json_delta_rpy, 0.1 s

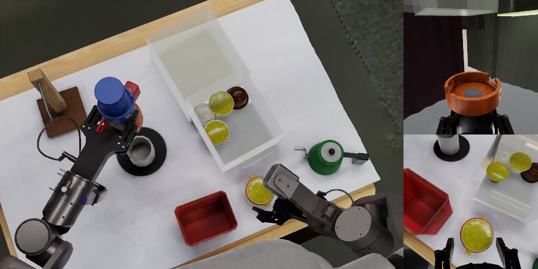R 202 -183 86, 53 35 -77, 54 -84 -1, 67. L 428 28 262, 64 -77 -1, 77 64 0, 48. Camera 97 9 1214, 24 -10 -97, -39 -92 0

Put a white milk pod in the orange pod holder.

{"right": {"position": {"x": -4.3, "y": -2.2, "z": -2.1}, "rotation": {"roll": 2.0, "pitch": -3.2, "yaw": 0.1}, "grip": 0.96}, "left": {"grip": 0.48}}
